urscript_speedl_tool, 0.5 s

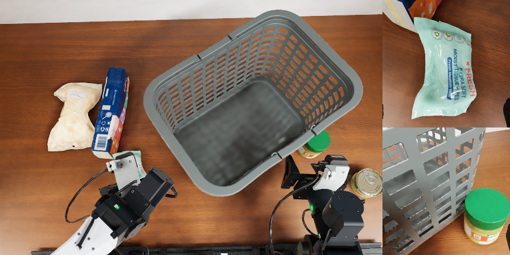R 279 754 205, -3 35 94, 99 13 -2, 97. L -158 814 167, -21 81 54, 94 1 35, 97. Camera 895, -1 93 36, 100 1 0

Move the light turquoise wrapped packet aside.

speedl(in_tool([0.000, 0.000, 0.000, 0.00, 0.00, 0.00]), a=5) # right
rq_move(0) # right
speedl(in_tool([0.002, 0.006, 0.049, 0.00, 0.01, -0.02]), a=5) # left
rq_move(0) # left
